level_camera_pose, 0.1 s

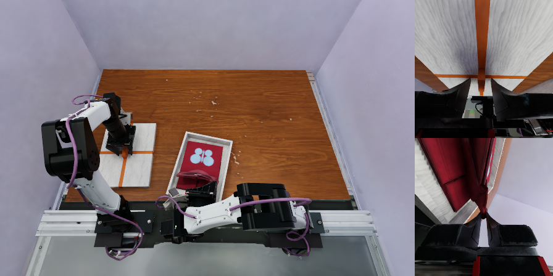R 32 765 238, 13 43 90, -4 -90 43, 12. L -329 811 391, 0 100 -2, 100 0 3, 50. Camera 844, 1 87 49, 100 -2 0
R508691310513543590496410543012 L418703348500600498600500503050

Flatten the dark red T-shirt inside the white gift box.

R506692307512543590499410543000
